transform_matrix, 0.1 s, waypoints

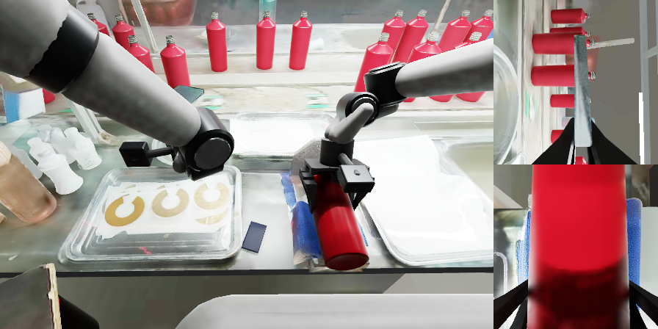R 347 -101 70, -48 -1 -88, 0 100 -1, 74. L 496 218 182, 88 47 -4, 4 1 100, 9. Base. Camera 66 63 467, 71 0 -70, 0 -100 -1
right matrix: -0.877 0.003 -0.480 0.347 0.007 1.000 -0.005 -0.101 0.480 -0.008 -0.877 0.070; gripper: 0.074
left matrix: -0.467 0.036 0.883 0.496 0.884 0.011 0.467 0.218 0.007 0.999 -0.037 0.182; gripper: 0.009
base: 0.000 0.000 0.000

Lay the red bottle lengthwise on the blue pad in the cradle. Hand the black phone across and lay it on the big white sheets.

right matrix: -0.879 0.009 -0.476 0.344 0.015 1.000 -0.007 -0.099 0.476 -0.013 -0.879 0.067; gripper: 0.034
left matrix: -0.467 0.036 0.883 0.494 0.884 0.011 0.467 0.217 0.007 0.999 -0.037 0.178; gripper: 0.000
base: -0.001 0.000 0.000
